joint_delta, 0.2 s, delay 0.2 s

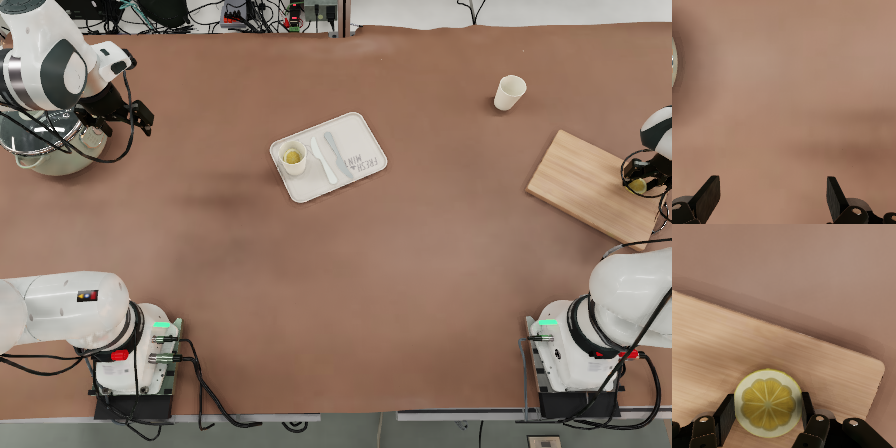R joints -24 18 -10 -141 10 159 -27, 391 -802 29, 1 0 -100, -26 -97 0, 58. L joints 6 -17 -7 -144 -2 127 1, 429 525 241, 0 0 -100, 0 -100 0, 89. Camera -120 34 1040, 37 1 -93, 0 -100 -1

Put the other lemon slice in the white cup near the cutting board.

R517478485501484473517459 L500500500500500500500501
